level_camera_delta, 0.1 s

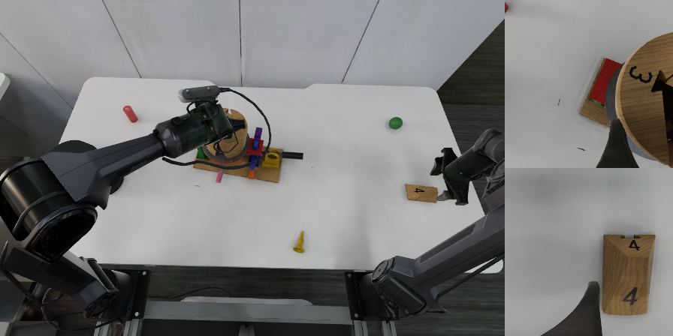R 568 690 287, 9 100 -1, -9 0 -100, 75. L -101 554 378, -18 85 50, 97 5 25, 48. Camera 765, 2 90 44, 100 -2 0

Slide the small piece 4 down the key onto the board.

R504526500500502500501 L500500500500500500501
